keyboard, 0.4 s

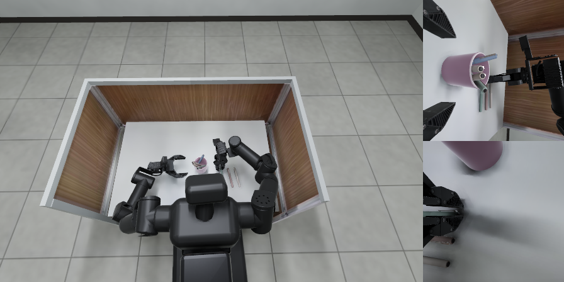R 70 1381 505, -2 99 -15, 97 5 23, 16. L -145 1318 501, 94 30 18, 19 0 -98, 108. Camera 1400, 0 89 46, 100 0 0

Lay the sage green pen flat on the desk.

R> d1 x16 L> a17 r15 s3
